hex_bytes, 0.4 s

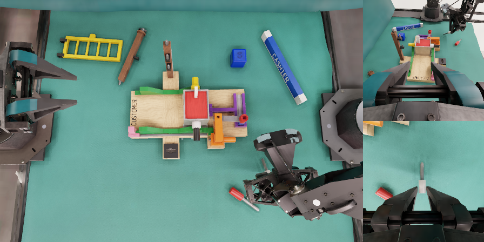R 217 625 -10, 8 98 16, 97 -11 20, 13. L -206 425 153, 93 35 8, 9 0 -100, 40. Camera 673, 0 98 22, 100 0 0

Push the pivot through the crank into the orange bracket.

8DD79D7277703DDA98FFF8008008008008008005BC
